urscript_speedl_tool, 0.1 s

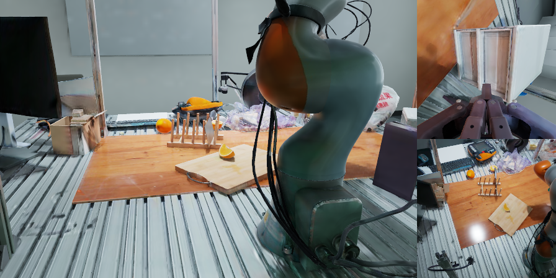R 507 206 1002, 67 67 -33, 60 -75 -29, 0. Camera 407, 0 29 96, 100 0 0

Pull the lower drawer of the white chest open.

speedl(in_tool([-0.001, -0.003, 0.018, 0.00, 0.00, 0.00]), a=5)
rq_move(255)
